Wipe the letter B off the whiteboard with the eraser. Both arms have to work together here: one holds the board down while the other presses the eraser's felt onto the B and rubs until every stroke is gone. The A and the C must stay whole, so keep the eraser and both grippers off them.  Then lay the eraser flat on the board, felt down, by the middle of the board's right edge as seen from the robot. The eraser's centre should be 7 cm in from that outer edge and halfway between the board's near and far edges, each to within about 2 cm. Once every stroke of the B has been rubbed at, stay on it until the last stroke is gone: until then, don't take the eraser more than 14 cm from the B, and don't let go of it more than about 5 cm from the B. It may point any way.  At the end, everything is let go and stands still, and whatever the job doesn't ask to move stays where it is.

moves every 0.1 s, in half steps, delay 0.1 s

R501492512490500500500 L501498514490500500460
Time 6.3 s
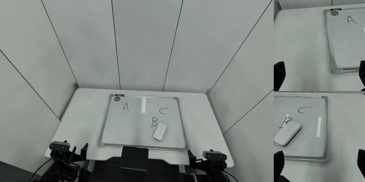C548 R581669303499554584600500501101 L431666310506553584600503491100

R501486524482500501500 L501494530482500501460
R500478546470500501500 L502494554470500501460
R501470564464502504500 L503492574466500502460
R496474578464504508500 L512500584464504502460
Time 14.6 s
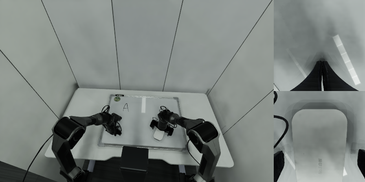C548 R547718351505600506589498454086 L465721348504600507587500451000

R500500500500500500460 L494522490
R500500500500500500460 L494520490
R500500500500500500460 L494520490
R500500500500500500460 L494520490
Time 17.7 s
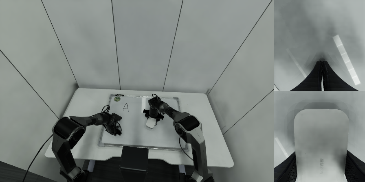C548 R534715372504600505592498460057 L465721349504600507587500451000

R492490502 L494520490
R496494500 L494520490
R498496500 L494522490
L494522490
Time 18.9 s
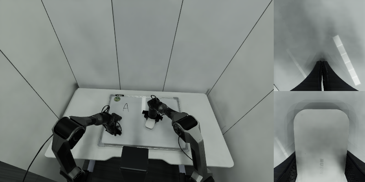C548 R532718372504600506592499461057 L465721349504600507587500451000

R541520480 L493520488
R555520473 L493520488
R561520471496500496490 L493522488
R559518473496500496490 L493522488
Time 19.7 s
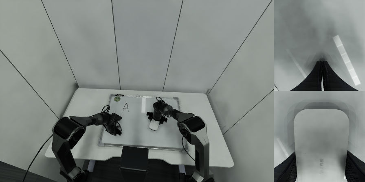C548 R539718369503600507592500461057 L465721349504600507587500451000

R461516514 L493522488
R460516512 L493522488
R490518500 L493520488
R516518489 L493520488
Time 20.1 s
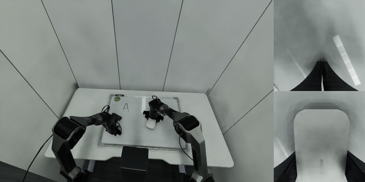C548 R533719372503600507593500462057 L465721349504600507587500451000

R539518480 L493522488
R553518474 L493520488
R559518471496502496490 L493520488
R559518473496502496490 L493522488
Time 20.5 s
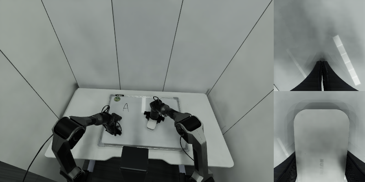C548 R537719370502600508593501462057 L465721349504600507587500451000

R549496480496498496490 L493522488
R541476486496496496490 L493520488
R554464494496492496490 L493520488
R568456497498488498490 L493522488
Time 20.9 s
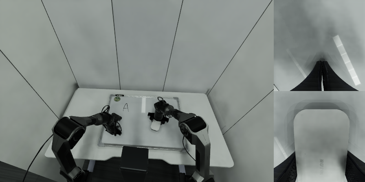C548 R543716368504600506593499464057 L465721349504600507587500451000

R562464499500490500490 L493522488
R562478497500492500490 L493520488
R558490495498492500490 L493520488
R556494495498494500490 L493522488
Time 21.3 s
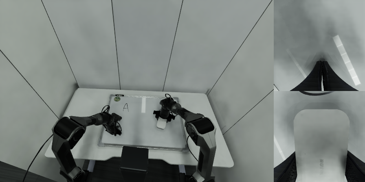C548 R553712369503600506595499470057 L465721349504600507587500451000

R548494498500494500490 L493522488
R536494496 L493520488
R528496497 L493520488
R526498497500498500490 L493522488
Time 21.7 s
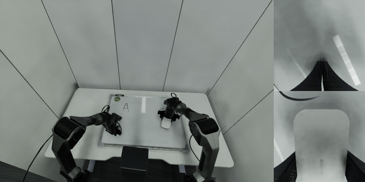C548 R559711369503600505596498472057 L465721349504600507587500451000

R526498497 L493520488
R526498499500498500490 L493520488
R524498497 L493522488
R524500497500498500490 L493522488
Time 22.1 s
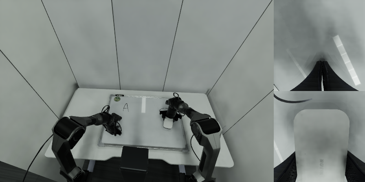C548 R562711369503600505597498474057 L465721349504600507587500451000

R520500497 L493520488
R514498497 L493520488
R508498498 L493522488
R506498498 L493522488
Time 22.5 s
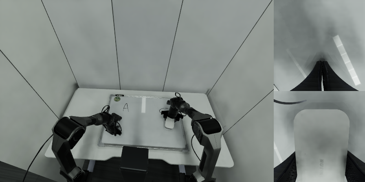C548 R564711369503600505597498475057 L465721349504600507587500451000

R506498496 L493520488
R506498496 L493520488
R506498498 L493520488
R506498498 L493522488
R506498498 L493522488
R506498498 L493520488
R506498498 L493520488
R504498498 L493522488
R504498498 L493520488
L493520488
L493522488
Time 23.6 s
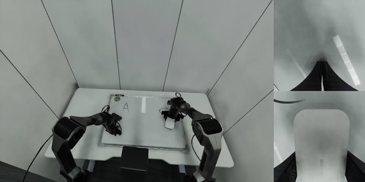C548 R565711368503600504597498475057 L465721349504600507587500451000

R526502505 L493522488
R551504512 L493520488
R553512526 L493520488
R544518534 L493520488
R528522537 L493522488
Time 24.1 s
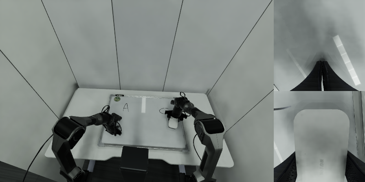C548 R572712370503600504596498474057 L465721349504600507587500451000

R520520535 L493522488
R511514526 L493520488
R505516518 L493520488
R501520512 L493522488
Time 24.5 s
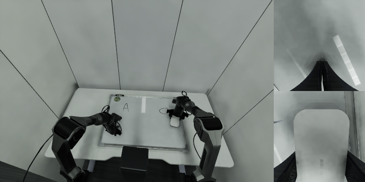C548 R575714374503600504597498474057 L465721349504600507587500451000

R500524510 L493522488
R500524508 L493520488
R500526506 L493520488
R500528502 L493522488
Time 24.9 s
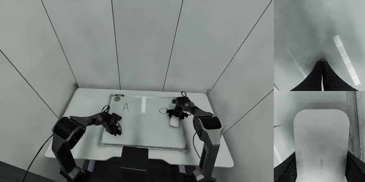C548 R575716375503600506597499474057 L465721349504600507587500451000

R500526500 L493522488
R502520498 L493520488
R502514498 L494520490
R502512498 L493520488
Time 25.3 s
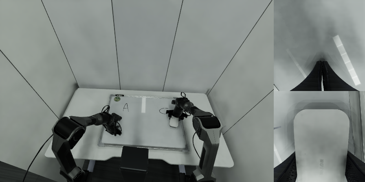C548 R575718375503600506597499475057 L465721349504600507587500451000

R500512500 L493522488
R500512500 L493522488
R500512500 L493520488
R500510500 L493520488
R500510500 L493522488
R500510500 L493522488
R500510500 L493520488
R500510498 L493520488
R500508498 L493520488
R500510498 L493522488
R500510498 L493522488
R500508498 L493520488
R500508498 L493520488
R500510498500500500532 L493522488
R500510498500500500532 L493522488
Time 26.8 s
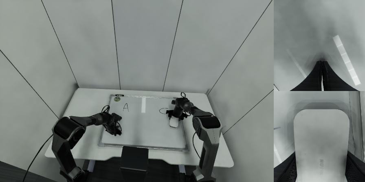C548 R575719375503600506597499475061 L465721349504600507587500451000

R500508498498500500526 L493520488
R500506498498500500506 L493520488
R500506498 L493522488
R502506498 L493522488
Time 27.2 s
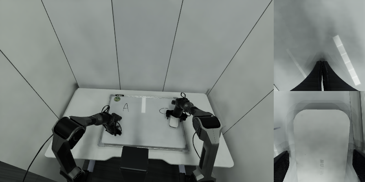C548 R575719375503600506597499475087 L465721349504600508587500451000

R502506498 L493520488
R502480498502500498500 L493496488500500500500
R502454498508500498500 L493470488504500498500
R500420494514500495500 L491438486508500496500
R500394492518500495500 L491408486512500491500
R503398482516500493500 L487408479512500493500
R503412476512500493500 L485418471510500494500
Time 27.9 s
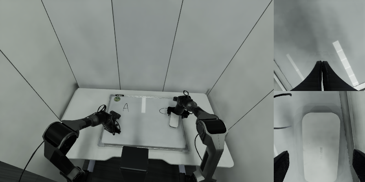C548 R575704376503599517597501474087 L465709349509598516587500451000

R503448480506500494500 L485452475
R501478486 L491478480
R502496492 L493496486
R502500492 L493500488
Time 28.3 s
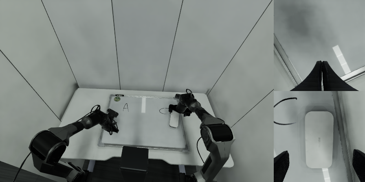C548 R575697374505598519597500474087 L464703347510598518587500451000

R502500494 L493500488
R502498494 L493500488
R502498496 L495500488
R502498496 L495498488
R502498496 L496498490
R502498496 L496498490
R502498496 L496498490
R500498496 L496498490
L496498490
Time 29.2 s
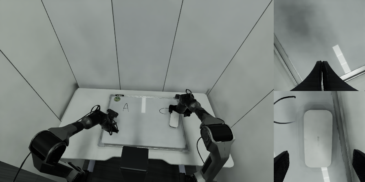C548 R575697373506598519597499474087 L464703346510598518587500451000

L496500490
L498502494
hold
hold
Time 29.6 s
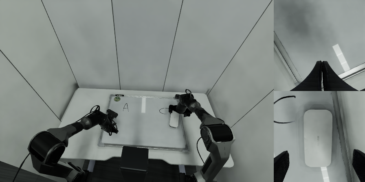C548 R575697373506598519597499474087 L463703346510598517587500451000

hold
hold
hold
hold
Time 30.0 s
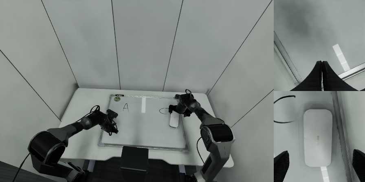C548 R575697373506598518597499474087 L463703345510598517587500451000

hold
hold
hold
hold
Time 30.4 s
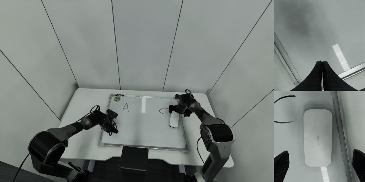C548 R575697373506598518597499474087 L463703345510598517587500451000

hold
hold
hold
hold
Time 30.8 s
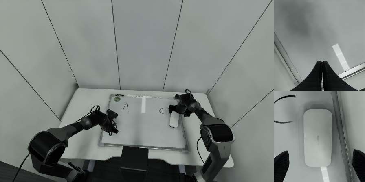C548 R575697373506598518597499474087 L463703345510598517587500451000

done
